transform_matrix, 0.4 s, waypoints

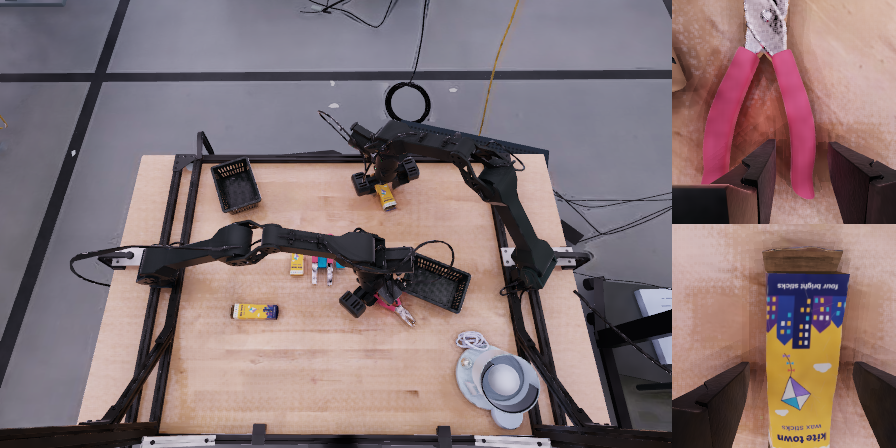R 259 -113 15, -2 -3 -100, 32 -95 3, 54. L -50 -81 14, -23 -21 -95, -71 71 2, 27. Camera -303 11 1034, 41 1 -91, 1 -100 -1
right matrix: 0.949 0.316 -0.019 0.259 0.315 -0.948 -0.034 -0.113 -0.029 0.027 -0.999 0.015; gripper: 0.054
left matrix: -0.668 -0.708 -0.229 -0.050 -0.678 0.706 -0.205 -0.081 0.307 0.018 -0.952 0.014; gripper: 0.027

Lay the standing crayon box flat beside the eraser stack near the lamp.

right matrix: 0.949 0.315 -0.019 0.259 0.315 -0.949 -0.034 -0.113 -0.029 0.026 -0.999 0.016; gripper: 0.037
left gripper: 0.028
